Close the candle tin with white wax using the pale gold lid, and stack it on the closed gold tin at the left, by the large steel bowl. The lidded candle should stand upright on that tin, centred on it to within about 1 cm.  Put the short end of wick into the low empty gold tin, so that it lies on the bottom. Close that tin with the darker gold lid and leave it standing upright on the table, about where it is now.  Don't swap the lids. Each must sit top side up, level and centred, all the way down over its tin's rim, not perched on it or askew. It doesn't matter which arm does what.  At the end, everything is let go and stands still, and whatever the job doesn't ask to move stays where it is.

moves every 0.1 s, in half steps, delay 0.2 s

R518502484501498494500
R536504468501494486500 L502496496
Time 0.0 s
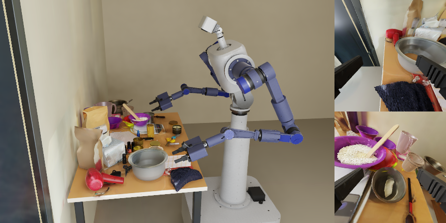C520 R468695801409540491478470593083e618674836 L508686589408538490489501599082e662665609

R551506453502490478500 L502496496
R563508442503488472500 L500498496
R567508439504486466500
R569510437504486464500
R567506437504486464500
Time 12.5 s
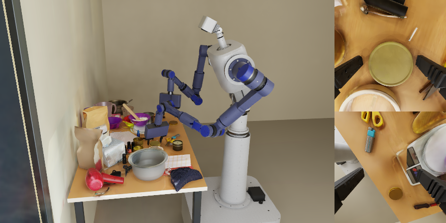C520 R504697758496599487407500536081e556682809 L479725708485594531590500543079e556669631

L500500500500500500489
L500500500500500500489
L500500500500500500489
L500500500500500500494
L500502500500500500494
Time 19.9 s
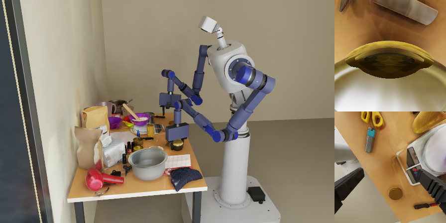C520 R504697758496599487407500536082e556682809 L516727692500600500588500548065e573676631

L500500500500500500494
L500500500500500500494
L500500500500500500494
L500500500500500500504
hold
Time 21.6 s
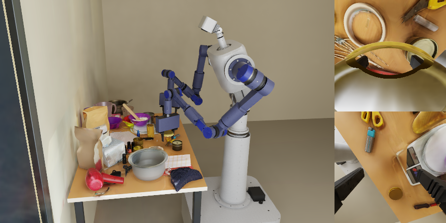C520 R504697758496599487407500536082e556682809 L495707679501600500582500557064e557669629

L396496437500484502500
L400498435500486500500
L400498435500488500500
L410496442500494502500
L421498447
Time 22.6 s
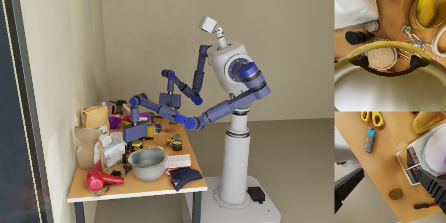C520 R504697758496599487407500536082e556682809 L453708650500600500573500568064e533652617

hold
hold
hold
L503490510500500500508
L506478519
L516476534500502500500
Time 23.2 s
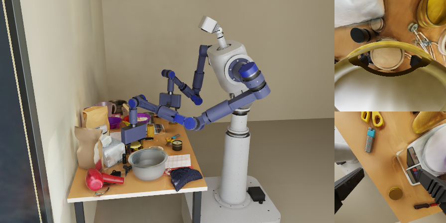C520 R504697758496599487407500536082e556682809 L453709648500600500573500568064e532652617

L529480545
L546488555500504500500
L562498559500506498500
L576502560500506498500
L586504562500506500500
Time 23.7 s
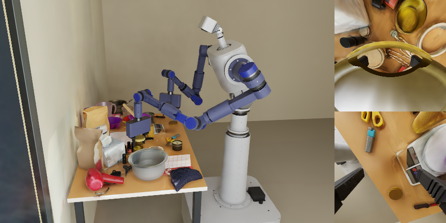C520 R504697758496599487407500536082e556682809 L462704661500600500575500566064e537655622

L590506562500506500500
L592506560500506500500
L592506560500508500500
L592506560500508498500
L590506558500506498500
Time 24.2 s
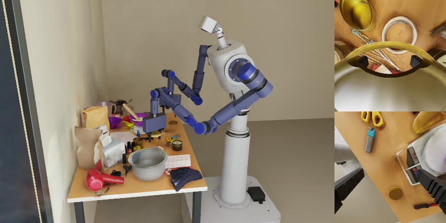C520 R504697758496599487407500536082e556682809 L486704678499600500579500562064e550665630

L586506558500506500500
L575510550
L566516541502504498500
L551522532e524512499
L538528524500502500500e515510492
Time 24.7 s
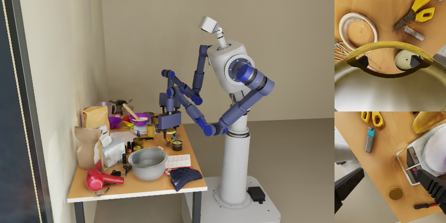C520 R504697758496599487407500536082e556682809 L507707692500600500582500558064e562670636

L525524513
L517518510
L508510505
hold
hold
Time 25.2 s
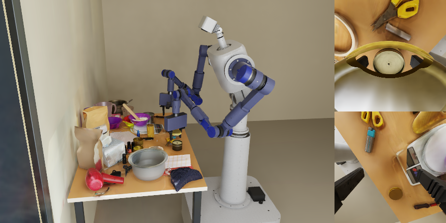C520 R504697758496599487407500536082e556682809 L513711696500600501582500557064e567672636

hold
L498508500
L496518498
L498522498
L500522498
L505518492
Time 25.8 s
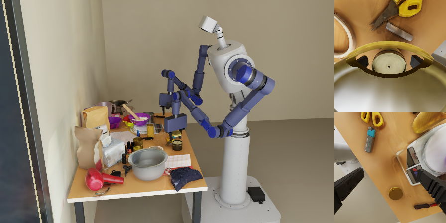C520 R504697758496599487407500536082e556682809 L513714696500600501582500557064e568673635

L507516489
L507518489504502502500e511514471
L507520491509502507500e520518460
L507520491511500509500
L507520491513500507500
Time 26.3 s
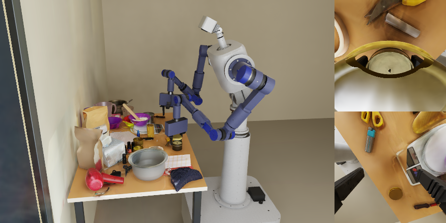C520 R504697758496599487407500536082e556682809 L514720694497600504583500556064e571675630

L505516492510500505500
L505512492506500505500
L502506496
hold
hold
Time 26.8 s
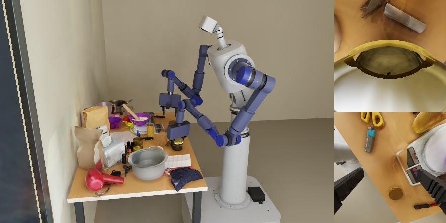C520 R504697758496599487407500536082e556682809 L515723692492599512582500557064e576679623

hold
L500504500
L500508498
L500508500
L500508502
L497504506
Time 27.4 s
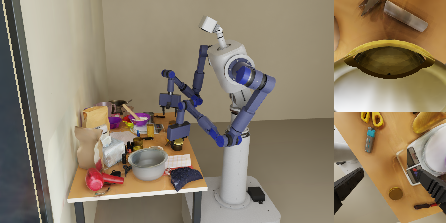C520 R504697758496599487407500536082e556682809 L515724692492599512583500556064e577679623

L495502508
L495504506498500498500
L498504504
L498504500492500495500
L500506496489500493500
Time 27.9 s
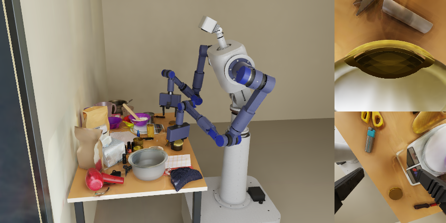C520 R504697758496599487407500536082e556682809 L515726693493599511583500556064e576678624

L502504496489500493500
L503506494489498493500
L502504496492498495500
L502504498496500498500
L500502498498500498514
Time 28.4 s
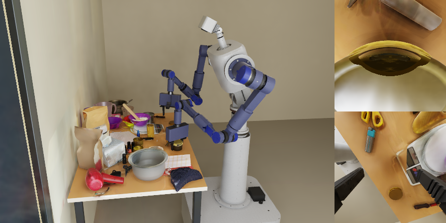C520 R504697758496599487407500536082e556682809 L515727692499600502582500557064e572677628

L500500498498500500511
hold
hold
hold
hold
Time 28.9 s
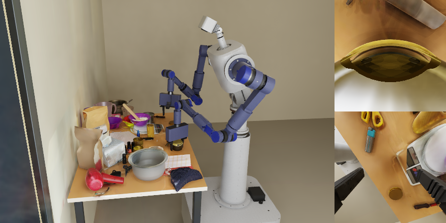C520 R504697758496599487407500536082e556682809 L515727692500600500582500557076e571676629

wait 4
L500502502
hold
L500500502500500500490
L500502502502500500490
L500502500502500500480
L500500500500500500480
L498500500500500500480
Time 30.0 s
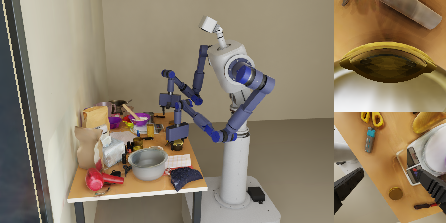C520 R504697758496599487407500536082e556682809 L516727693500600501583500556064e571676629

L498500500500500500490
L498500500500500500490
L498494500500500500490
L500490500
L500494500
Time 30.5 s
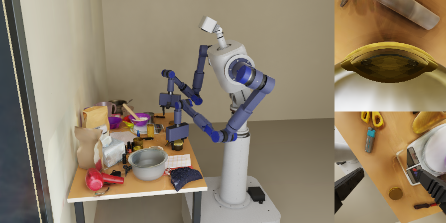C520 R504697758496599487407500536082e556682809 L516727693500600501583499556064e571676629

hold
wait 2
L500482500
L500464500
L498446500
L494434497
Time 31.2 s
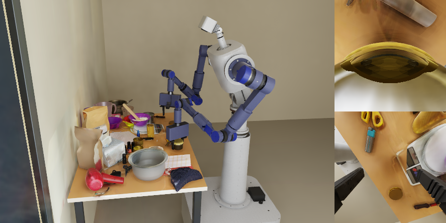C520 R504697758496599487407500536082e556682809 L516723692500600500583500556064e570675629

L468432482500498500490
L443436466500494500490
L421460449500492502490
L406486440500492502490
L400496437500492500490
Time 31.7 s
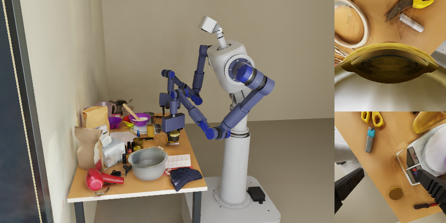C520 R504697758496599487407500536082e556682809 L505707686500600500581499559064e561671629

L400496437500490500490
L398496437500490502490
L398496437500492502490
L400496435500492500490
L402496435500492500490
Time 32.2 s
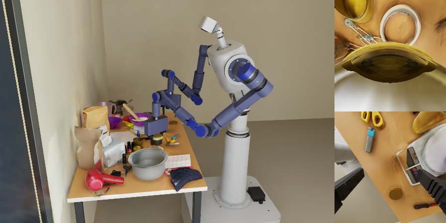C520 R504697758496599487407500536082e556682809 L481707670500600500576500565064e547664622

L414498442
L423500449
L438502455
L454504461
L473506471
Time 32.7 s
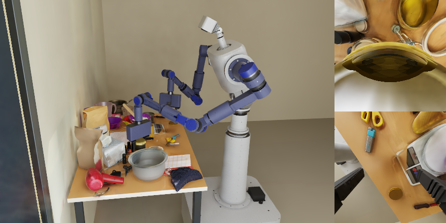C520 R504697758496599487407500536082e556682809 L458708654501600500573500568064e534654616

L486510480
L493506489
hold
hold
hold
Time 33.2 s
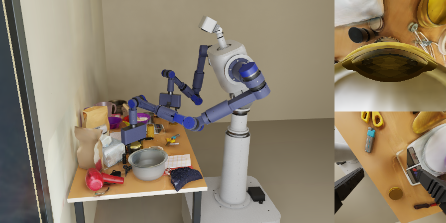C520 R504697758496599487407500536082e556682809 L453710648501600500573500568064e531651614

hold
L498506498
L496514498
L496516498
L498514498
L500510500
L500508500
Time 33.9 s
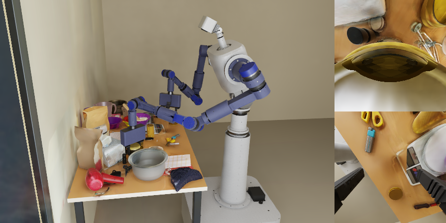C520 R504697758496599487407500536082e556682809 L452712648500600500573500568064e531651614

L500504500500500500518
L500502500500500500518
L500500500500500500510
hold
hold
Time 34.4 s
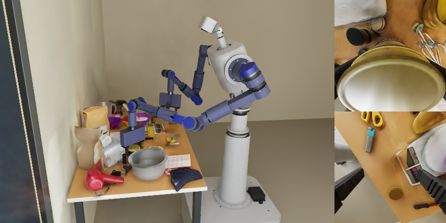C520 R504697758496599487407500536082e556682809 L451713648500600501573500568081e531651614

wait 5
R490504483502498500500 L500478500
R482510466502496500500 L500456500
R473514449504492498494 L500434500
R466516438508488497494e447480470 L500420500
R460518423510484497489e434472461 L510412483
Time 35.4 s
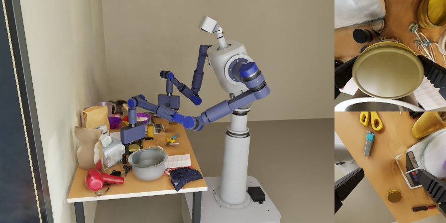C520 R500699752497599490406500533079e551680805 L452705648500600500573500568081e531651612

R453520414512482499489 L524408464502500502500
R451524410512482499489 L543442436507500509500
R451528410512480497489 L558478414511500511500
R462540427510482497489 L567496403513498509500
R470550442510486499489 L567496405513498511500
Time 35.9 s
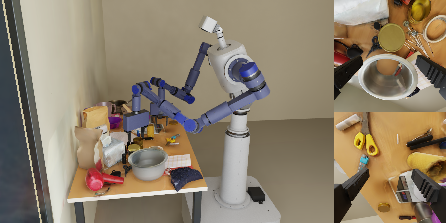C520 R488706730500600501401500517061e538673792 L460686635495600505574501568081e535654602

R484554466508490499489 L566498409511500511500
R494552485504492498489 L564496412511500509500
R498540496502494498489 L552496425509498507500
R500528498502498500489 L545498436507498507500
R500514500500500500489 L535498453506500505500
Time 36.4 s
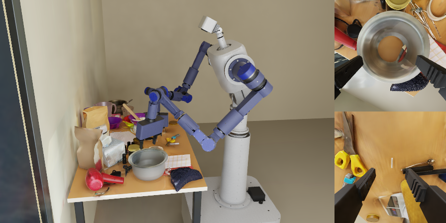C520 R483719721501600507400501507042e533669783 L476684611485597516573500569081e552667584

R500504500500500500489 L526500465e531502457
R500500500500500500489 L512500481e515498469
R500500500500500500489 L503500494
R500500500500500500489
R500500500500500500491
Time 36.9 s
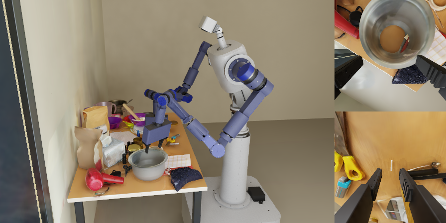C520 R483720721501600507400500507022e534669783 L482684604483597519573500569081e560669575

R500500500500500500495
hold
hold
hold
R498508500
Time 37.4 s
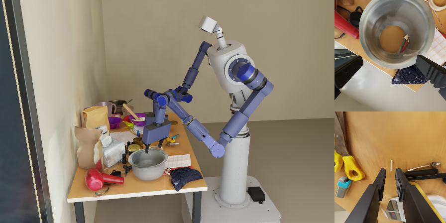C520 R483720721501600507400500507015e534669783 L482684604483597519573500568081e560669575

R498516500
R500520500
R500520500
R500518500
R500516500
R500512500
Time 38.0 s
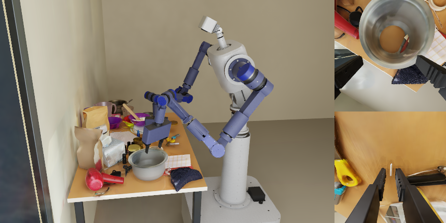C520 R483725721501600507400500507014e534670783 L482684604483597519573500569081e560669575

R500508500
R502504500500500500495
R500502500500500500495
R500500500500500500495
R500500500500500500495
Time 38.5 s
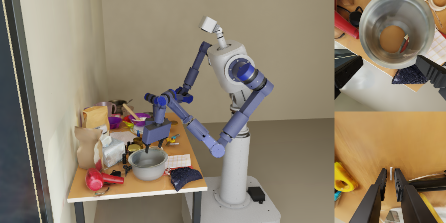C520 R483727721501600507400500507010e535670784 L482684604483597519573500569081e560669576

R500500500500500500495
hold
hold
hold
hold
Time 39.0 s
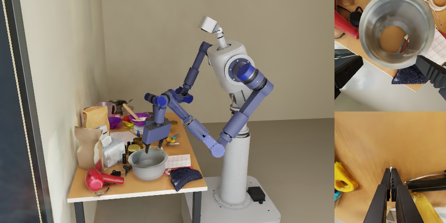C520 R483727721501600507400500507002e535670783 L482684604483597519573500569081e560669576

R500500500500500500508
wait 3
R500486500
R500470500
R498452498
R498438498
R484434476492506501500
R471432455485512504500
R455454429479518506500
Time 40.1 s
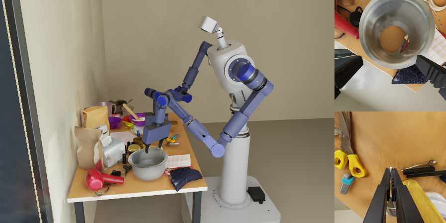C520 R483716721501600506400500508002e533668782 L482684604483597519573500569081e560669576

R445480412473522507500
R445492410471522507500
R445498412473524507500
R448500418475522505500
R454500425477518506500
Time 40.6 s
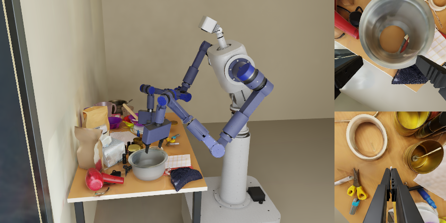C520 R468708697493598482404498529002e531663770 L482684604483597519573500569081e560669576

R462504438483514504500
R471506449488510503500
R480510466494506501500
R486512478
R493506489
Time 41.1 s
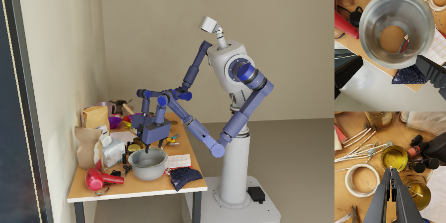C520 R459710682487594470408500540002e531659763 L482684604483597519573500569081e560669576

hold
hold
hold
R494508495498500500504
R489516489
R487524487
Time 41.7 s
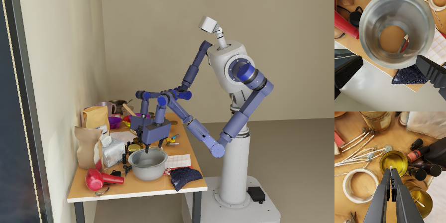C520 R458711680487594470409500541002e530657761 L482684604483597519573500569081e560669576

R487530487
R491530491
R494530495
R498526498
R500522500
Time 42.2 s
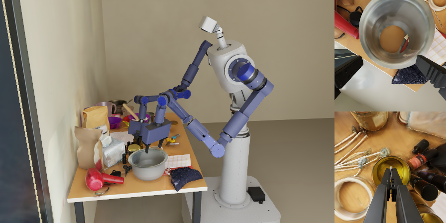C520 R455719677487594469409501541002e529655759 L482684604483597519573500569081e560669576

R500518500
R500512500
R500506500500500500514
R500502500500500500511
hold
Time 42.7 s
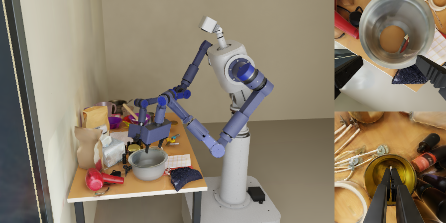C520 R454723677487594469409501541009e529655759 L482684604483597519573500569081e560669576

hold
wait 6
R500478500
R500456500
R500434500
R502420502
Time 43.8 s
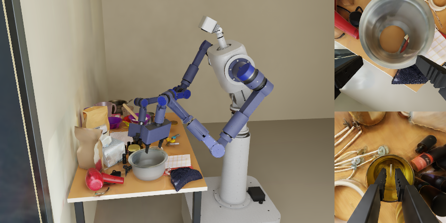C520 R454719677487594469409501541013e529655759 L482684604483597519573500569081e560669576

R513416526500508500540
R525414551500514500540
R538448578502518500540
R546480597502522500539
R549500604500524500522
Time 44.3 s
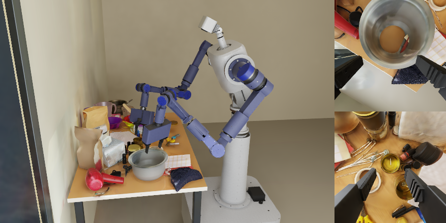C520 R459697687483594470413500550060e532660764 L482684604483597519573500569081e560669576

R551504604500526500506
R551506606500528500500
R551504606500528500500
R551504606502530500500
R551504606500530500500
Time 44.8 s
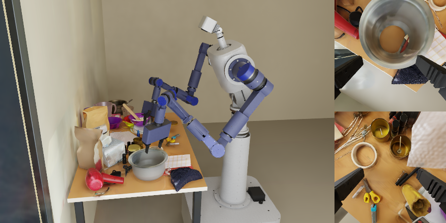C520 R471696712477594474426500568082e546674778 L482684604483597519573500569081e560669576

R551504606500530500500
R551504606500530498500e570526540
R551502604500530498500e570522538
R551502604500532500500
R553504604502530500500
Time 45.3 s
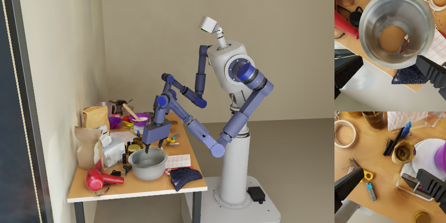C520 R485697741470594482449501586082e563682791 L482684604483597519573500569081e560669576

R553504606502528498500
R551502604500528500500
R551502604500528500500
R553506604500526498500
R551508606500526500500
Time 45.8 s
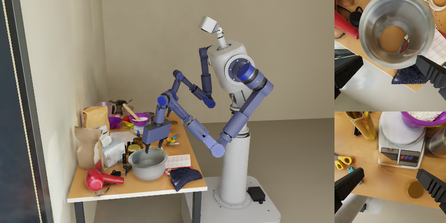C520 R498697770466594491476500597082e582686803 L482684604483597519573500569081e560669576

R544526591500522500500
R538544575502518498500e589482550
R525552547502514498500e572480538
R514556524500508500500
R509542511
